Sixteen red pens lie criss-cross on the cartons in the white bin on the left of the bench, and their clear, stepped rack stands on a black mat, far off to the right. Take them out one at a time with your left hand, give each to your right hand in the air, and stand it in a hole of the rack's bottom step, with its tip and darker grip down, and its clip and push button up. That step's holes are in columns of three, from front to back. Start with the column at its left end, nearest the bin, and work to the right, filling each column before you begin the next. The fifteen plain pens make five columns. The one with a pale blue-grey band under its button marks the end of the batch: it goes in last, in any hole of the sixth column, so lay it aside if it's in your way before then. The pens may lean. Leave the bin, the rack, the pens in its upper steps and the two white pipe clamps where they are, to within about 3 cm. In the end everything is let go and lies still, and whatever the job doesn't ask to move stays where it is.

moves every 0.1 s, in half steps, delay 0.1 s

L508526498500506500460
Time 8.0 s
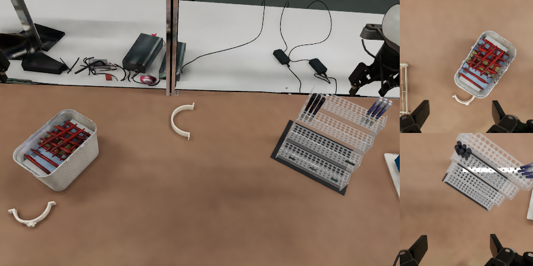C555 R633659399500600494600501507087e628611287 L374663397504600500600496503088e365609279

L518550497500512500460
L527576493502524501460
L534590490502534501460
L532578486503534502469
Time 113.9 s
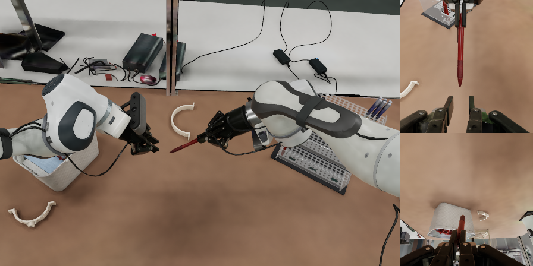C555 R519700385426567497502497400009e615612286 L482707381562578504509498400025e374614289

R577488500488512469491 L441500502493496512500
R588492504487514467491 L431502505490494513500
R596488511487516464491 L422504509490490517500
R600484516488518462491 L416506512489490519500
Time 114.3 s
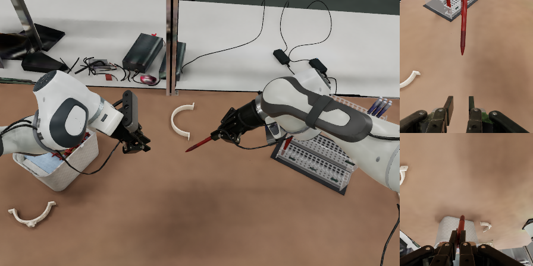C555 R531699387436577496495492400009e617610283 L475707382559580503513494401025e373613286

R597484517488518465491 L414508511490490520500
R596482518491518464491 L414510511492490521500
R596484518491520464491 L411512512491490523500
R594484519491520464491 L413512509491490523500
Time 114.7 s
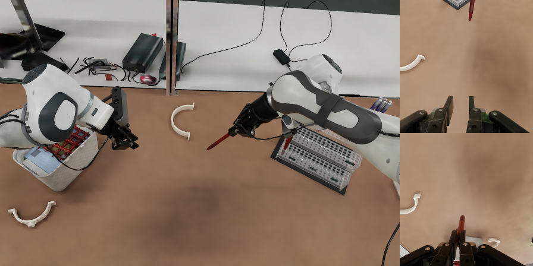C555 R545698391449586497485488402009e618610283 L465708384554584503520491402025e373612284

R595484520491520464491 L412510510491490523500
R597482521492522463491 L412510510491490523500
R594484522494522464491 L412512510491490523500
R595484524494522464491 L412512510491490523500
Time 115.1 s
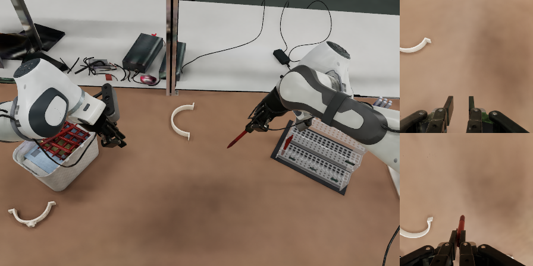C555 R558697394462592497476487404009e619610283 L456709385548588502526488404025e372611283

R596486527497522463491 L411512512491488523500
R592486530497522463491 L414510511494488522500
R593488532497522463491 L411510512494488522500
R593490535497524463491 L409510511494488522500
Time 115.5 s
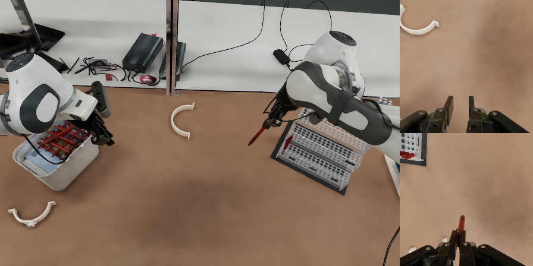C555 R572695397477597497464489407009e620610283 L446711387542591502534487407025e371611282

R591492538498522464491 L410510509493490524500
R592494541500520469491 L410510509493490524500
R591494543500516472491 L414510511494490522500
R595492543501516475491 L416508512494488522500
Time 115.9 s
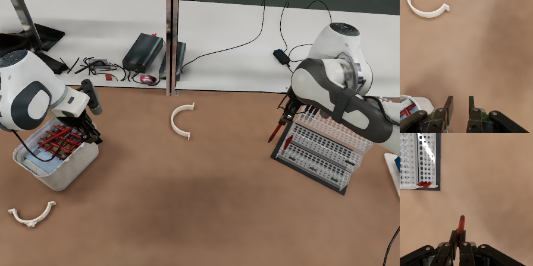C555 R587694401493600498454495411009e621611286 L435712389534594502542487410025e370610281

R572492536502512480491 L431506510494492517500
R573492534501508487491 L431506510494492517500
R577490535502506489491 L427506510495492520500
R589490537501504491491 L420506513494490522500
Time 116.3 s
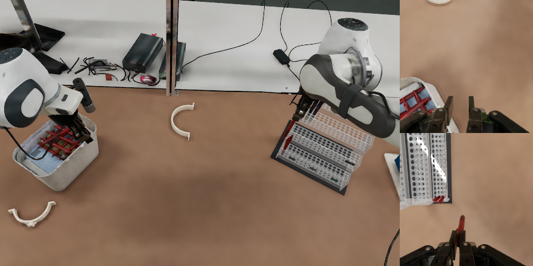C555 R597693404498600498450497413009e622611288 L428713390530596502547487413025e369610281

R574490533501500491491 L430502512496492519500
R577496535501498491491 L429502513494492517500
R578500537501498491491 L426502514495490520500
R587504541500498493491 L420504517494490522500
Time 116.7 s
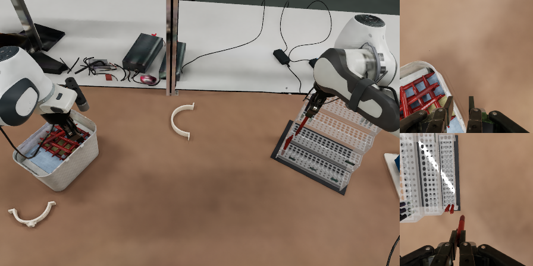C555 R608693408498600498449497414009e624612289 L420715391524597502552489416025e369610281

R572504536500498493491 L432502515496492519500
R553530536500498493491 L430502516496492519500
R532554536501498494491 L424504517496490519500
R522574537501498494491 L419504519495488520500
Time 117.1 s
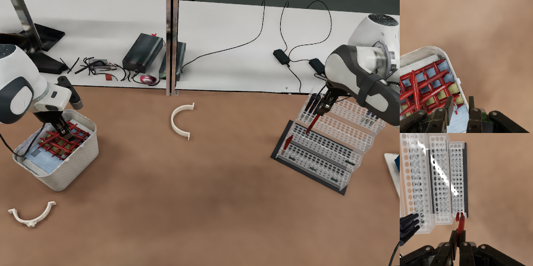C555 R619696411499600497448497414009e625614294 L412716393517598502559491419025e368610281

R511588539501498494491 L413504520494488522500
R505598534503498495491 L412506522494488522500
R499596529503498495491 L415506521495488520500
R498570520503498495491 L434506521496492519500
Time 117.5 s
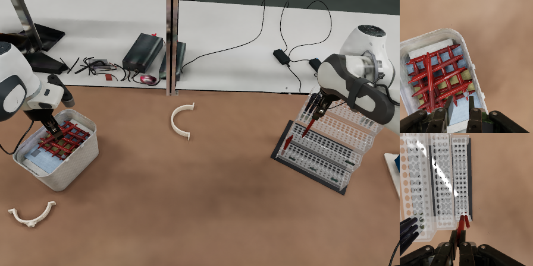C555 R620708416499600497448497415009e625617299 L403716394511599502564494423025e367610282

R496558514503498495491 L435508519495492516500
R495546513503498495491 L437510520495494516500
R493542512506496494491 L436510522496494514500
R491540511506498494491 L438510521495496513500
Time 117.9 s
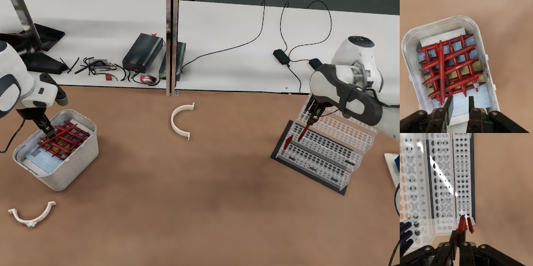C555 R620718418499600496448496415009e625619303 L395717395506600502568497427025e366611282

R492530509505498496491 L451510520496498511500
R493526508503498495491 L455510520496500511500
R495522509503498495491 L460510520497500510500
R495522509503498495491 L460510520495500509500
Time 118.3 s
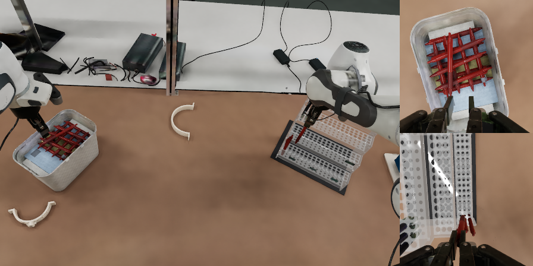C555 R619722418499600496448496414009e625620305 L391717396504600502570498428025e366611282

R494522510505498496491 L458510519495500509500
R492524509505498496491 L457512521495502509500
R492524509505498496491 L457512521495502509500
R493518508503498495491 L463510520495502509500
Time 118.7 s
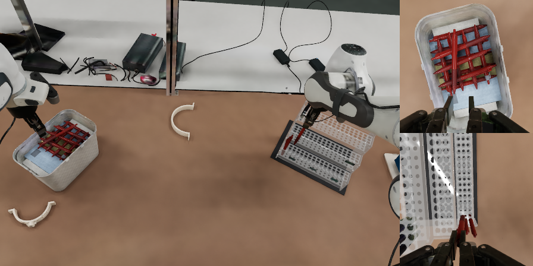C555 R619725419499600497449497414009e625621306 L388717396504600502571499429025e365611282

R494512506503498495491 L468510518495504509500
R494506506505498496491 L472508516496504507500
R494504506505498496491 L475508515496504507500
R494502506505498496491 L475508515496504507500
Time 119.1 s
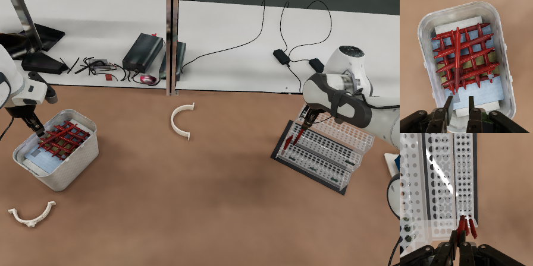C555 R618726419499600496449497414009e624622306 L387718396504600502571499430025e365611283

R495502504505498496491 L476508516496504507500
R496502502503498495491 L480508514496504507500
L488506512
L496504507
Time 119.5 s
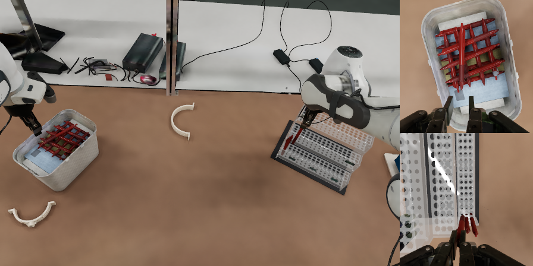C555 R617727420500600498450498413009e624622306 L384718398501600500570500428025e364612285

R504500498
R504498498
R504498498 L502496497
L502496497
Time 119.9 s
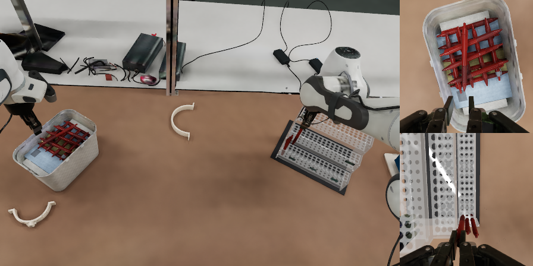C555 R618727420501600498450499414009e624622306 L384719399500600499570499428025e364612286

L502496497
L503496495
L500496496
L500498496
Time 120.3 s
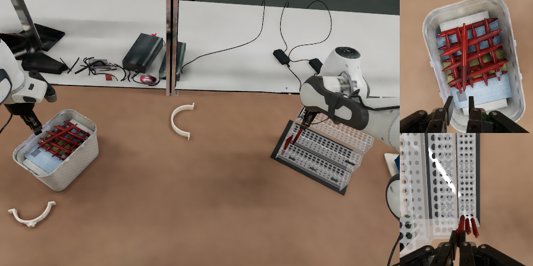C555 R618727420501600498449499414009e624622306 L384719399500600499569499428025e364612286

L499498495
L499498495
R497500501 L520510514
R493502503 L539522533
R493504503 L543526537
R490506505 L553548551
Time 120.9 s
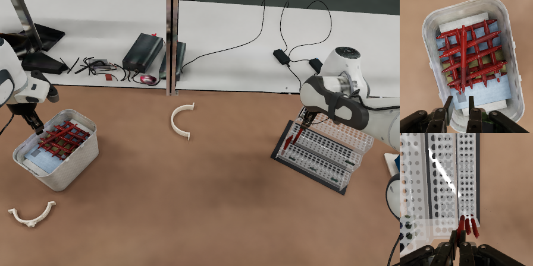C555 R618727420501600498449499414009e624622306 L387719400499600500570501428025e364613288

R486508508 L550562556
R485510510 L542562554
R486512512 L534566548
R487514513 L524562542
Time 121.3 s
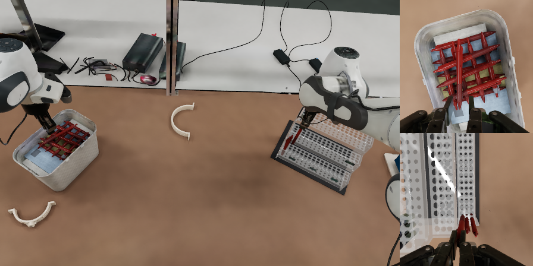C555 R617727420501600498449499414009e624622306 L393726404498600499569500428025e364617294

R489514514 L516556535
R488516516 L511550528
R488518516 L509542524
R488518516 L505538522
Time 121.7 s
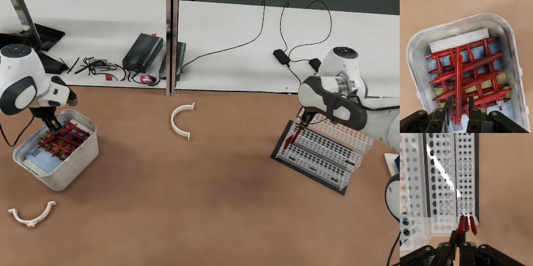C555 R616727420501600498449499414009e623622306 L394732406499600498569499428025e364619299

R490518517 L507534520
R489518519 L505534519
R489516519 L505536519
R488516521 L506536517
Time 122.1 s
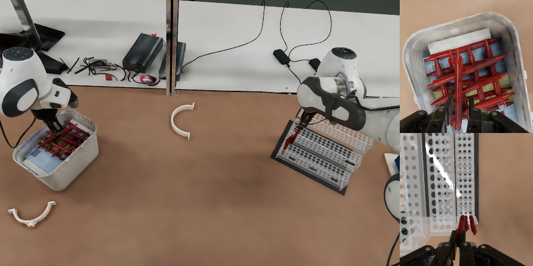C555 R615728420501600498449499414009e623622307 L394734406499600498569499428025e364620300

R490516520 L504532516
R490514520 L505526515
R493514519 L505522515
R493512519 L505518515
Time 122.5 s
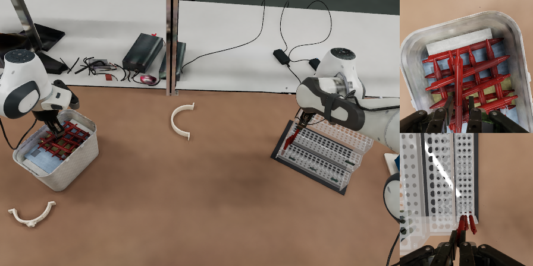C555 R615728420501600498449499414009e623622307 L394736406499600498569499428025e364621301

R493510519 L505518515
R494508517 L504516512
R496504511 L502512508
R497500505 L501506505
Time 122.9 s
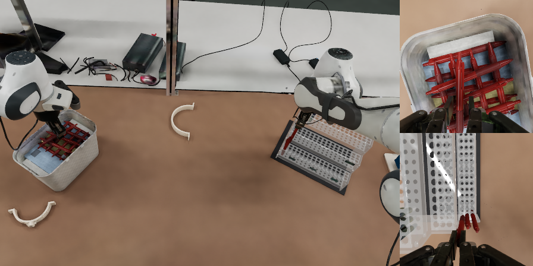C555 R614730422501600498449499414009e623624309 L395738408500600499570500428025e364622302

hold
R500494496 L499496502
R502496492
R502496492
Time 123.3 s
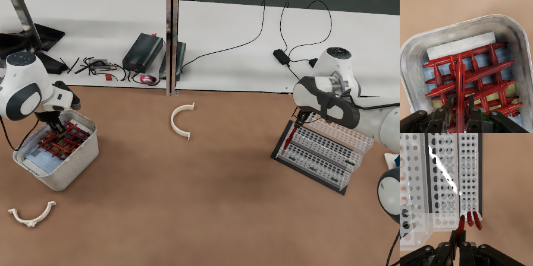C555 R614730423501600499449500414009e622624310 L395738408500600500570500428025e364622303

R502496492
R502496492
R501496494
R501496494
R502496497
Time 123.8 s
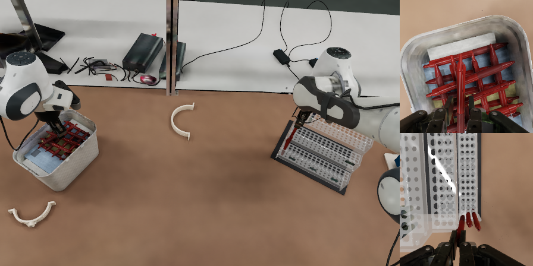C555 R614730423502600498449499414009e622624310 L395738408500600500570500428025e364622303

R502496497
R503504499 L500500500500502500475
R501514503503500499491 L500500500500502500475
R501524503 L500500500500502500476
R501532503 L500500500500502500491
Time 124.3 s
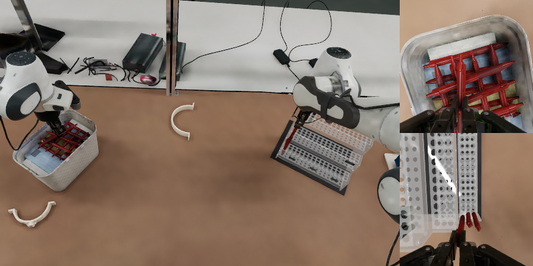C555 R614730423502600498449499414009e622624310 L395738408500600500570500428009e364622303

R501538503 L500500500500502500492
R500536504 L500500500500502500492
R500538504
R501536503
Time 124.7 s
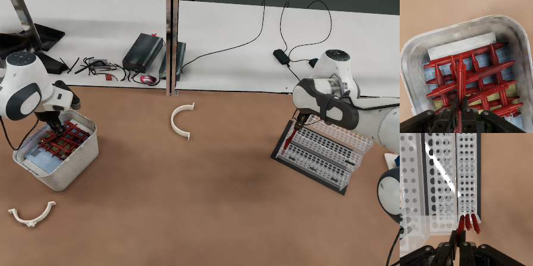C555 R614733422502600498449499414009e622625310 L395738408500600500570500428009e364622303

R501538503
R502538501502500501491
R501534503
R501530503
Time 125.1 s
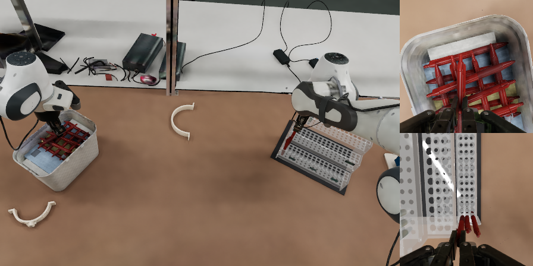C555 R614735422502600498450499414009e622625310 L395738408500600500569500428009e364622303

R501528503
R499524502
R499520502
R498512503
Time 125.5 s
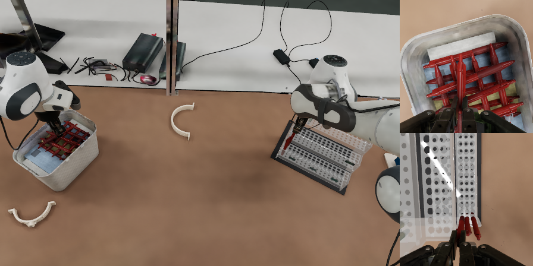C555 R614737422502600498450499414009e622625311 L395738408500600500569500428009e364622303

R500504504
R498498503
R499496502
R499496502
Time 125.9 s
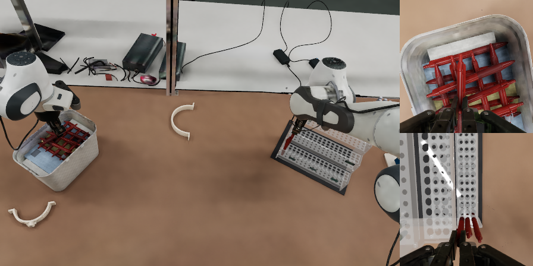C555 R614739422502600498449500414009e622626312 L395738408500600500569500428009e364622303

R499496502
R500496500
R500496500
R500496500
R500496500
R497496501
R497496501
R497496501499500502535 L501470498
R497496501499500502535 L501440498
R498496499500500500535 L499440497
R499498497500500500523 L513424487
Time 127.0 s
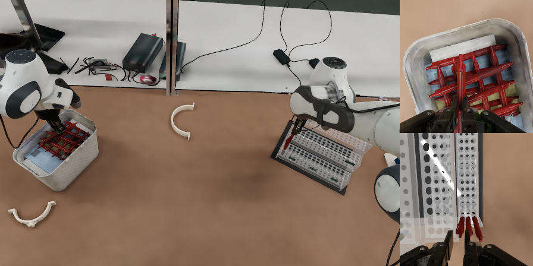C555 R614738423501600499449500414033e622626312 L395734410500600501569501427009e364622302

R499498497498500499511 L527418479498502496492
L532428475497502493492
R494472494 L552438468497506489492
R489444491 L569450462498510485492
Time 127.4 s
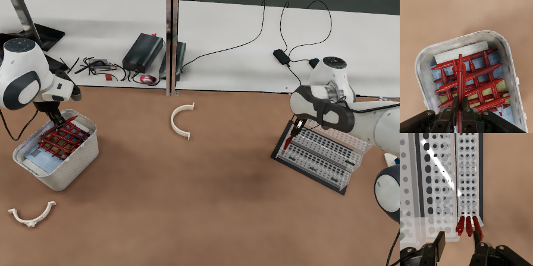C555 R614738423501600499449500414044e622625311 L399725409500600502567501426009e365619299

R486432489 L569464462497510482492
R466428479500498504500 L574472458497512482492
R448432471500496507500 L571478456498514480492
R434442463498494511500 L572480454498516480492
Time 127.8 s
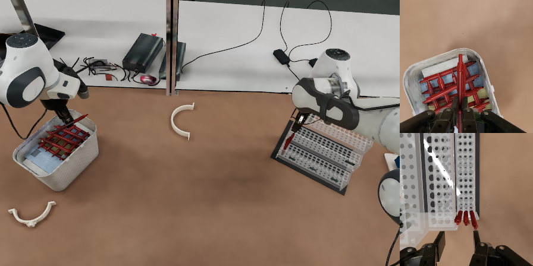C555 R610728422500600499450499414044e622623308 L411720407508600501561496421009e366618296

R425452455498490515500 L574484454501516479492
R420462450498486520500 L575484456503516479492
R423468446499484521500 L574486458503514479492
R422472444500482523500 L572488457505514480492
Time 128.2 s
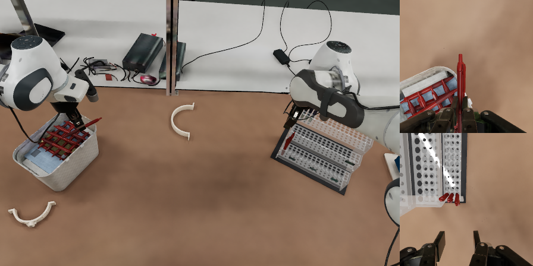C555 R598720418490600498455494411044e621620303 L423719402517599500553491415009e368617295

R421474441502482524500 L571488459505514480492
R423474442502482524500 L571488459505514480492
R425474443503484523500 L571488459506514478492
R426474444504484524500 L570488461508514479492
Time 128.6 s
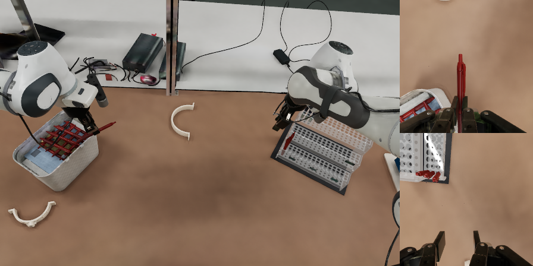C555 R584715411477597497464489407044e621617298 L436718398526597500543489411009e369616294

R425476446504484524500 L569488462508514479492
R427476447507484523500 L568488461507512481492
R428476450509486524500 L568488461507512481492
R429476451509486524500 L567488463507512481492
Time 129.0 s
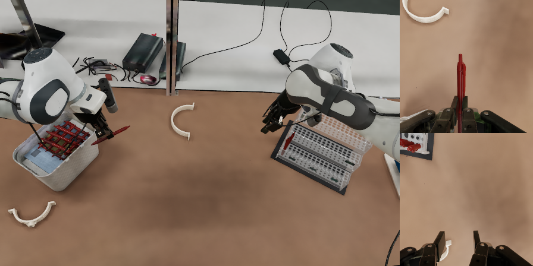C555 R571710405464593496474486405044e620614294 L448716394535594501534488407009e370616293

R429476451510486522500 L568488464510512480492
R429478451510486522500 L570490465510512480492
R428478452510488522500 L569492467510512480492
R428478452510488522500 L569492467510512480492
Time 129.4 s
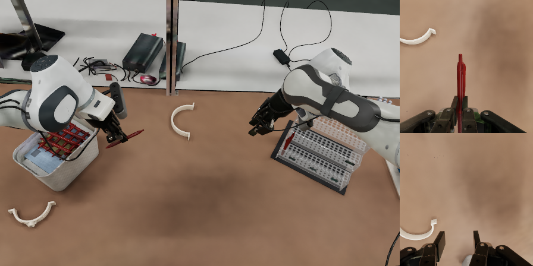C555 R558705398452588495484486402044e620612290 L460715390544590502524490404009e371616292

R430478453510488522500 L571494468510512480492
R430478453513488522500 L571496471508510479492
R430480453513490522500 L573496472508510479492
R428480452513490522500 L575498473508510479492
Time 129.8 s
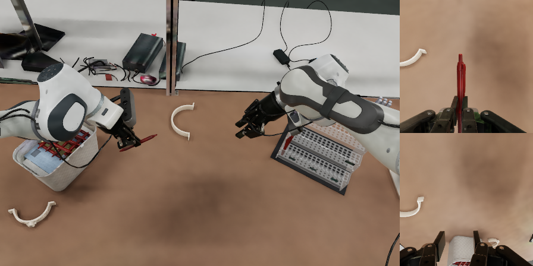C555 R546701393442581495491488401044e619611286 L470713386550586502517493402009e372616292

R428480452513490522500 L577500474508510479492
R426484453514490520500 L577500474508510479492
R425488455514492520500 L577500476509508482492
R424492456514492520500 L575500475509508482492
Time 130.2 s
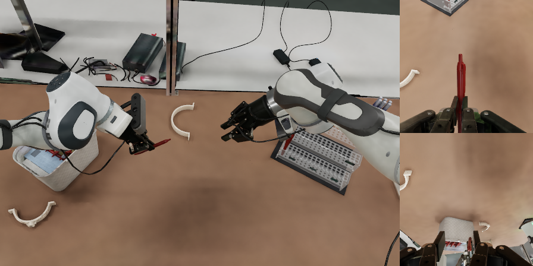C555 R532696387430572494500493400044e618610283 L483712382558581503508498400009e373617294

R424502459511494516500 L569500478505504484492
R422510463511496513500 L563500480503502488492
R425516466508498510500 L556500485501500491492
R448518478507500504500 L540500491500498493492
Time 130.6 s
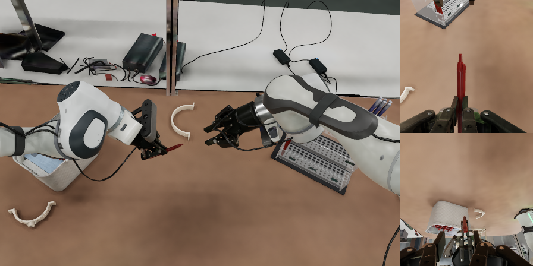C555 R520694382424565494505497400044e616610282 L491712379562578503504500400009e374618296

R459530487 L526498499499496495492
R464538497 L513500505498496496492
R464544502 L507500509498494496492
R466546503 L504500509498494496492
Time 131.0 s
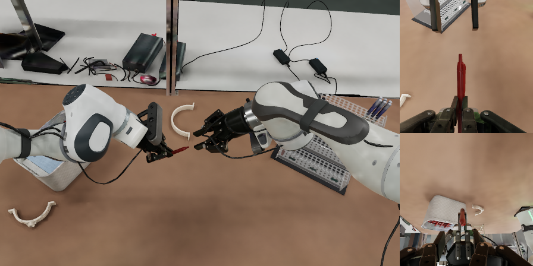C555 R513695378423564495505499400044e615610282 L495711377563578503503501400009e375619297

R471542506 L503502507498494496492
R476536509 L504502505498494496492
R478530510 L505500503
R477528512 L504500500
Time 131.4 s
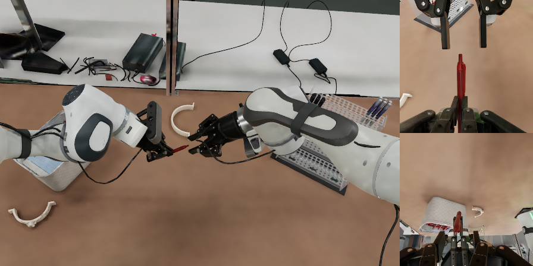C555 R509699377424564495505499400044e614611284 L495712378564577503504501400009e375619298

R476526513
R474526512
R475526515
R479522515
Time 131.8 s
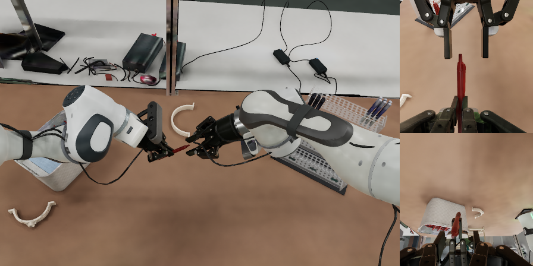C555 R508701377424565495505499400044e613612285 L495712378564576504505500400009e375620298

R482518517
R485514517
R488512516
R488512516
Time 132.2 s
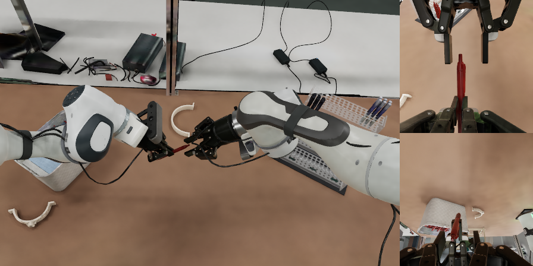C555 R507702377424565495505499400044e612612286 L495712378564576504506500400009e375620298

R489514514
R488512512
R490510508
R494506506
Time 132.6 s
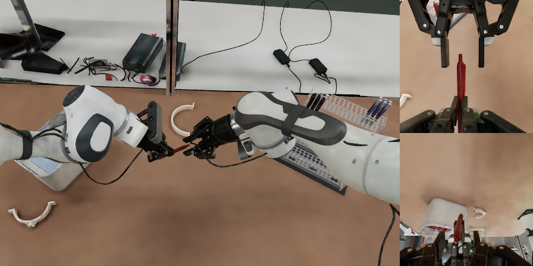C555 R506703378424565496505499400044e612613287 L495712378564576504506500400009e375620298

hold
hold
R504496498
R504496498
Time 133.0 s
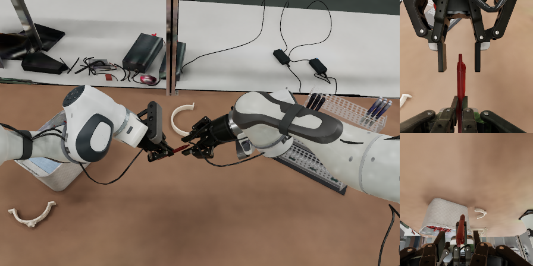C555 R505704379424564496504500400044e611613288 L495712378564576504506500400009e375620298

R504496498
R504496498
R505498496
R505498496
R505498496
R505498496
R505498496500500500460
R505498496500500500460
R505498496500500500460
R505498496500500500474
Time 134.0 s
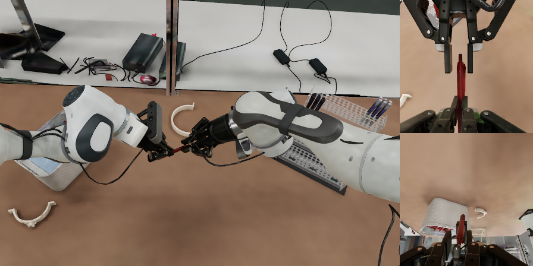C555 R505704379423564496504500400010e611613288 L495712378564576504506500400009e375619298

R505498496500500500490
R505498496500500500491
R505498496500500500491
R505498496500500500491
R505498496
R504500498
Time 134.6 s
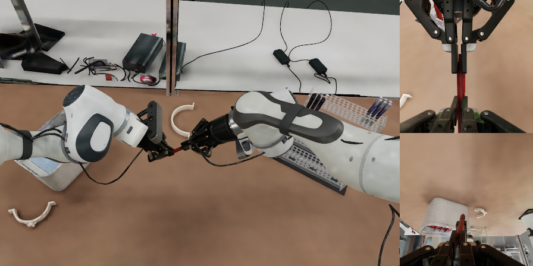C555 R505704379423564496504500400009e611613288 L496711378565576504506500400009e375619298

hold
L496502500
L496502500
L496502500
L496502500
L496502500
L496502500
L496502500
L496502500
L496502500
L496502500
L496502500
L496502500
L496502500
L496502500
R501500498 L496502500499500502516
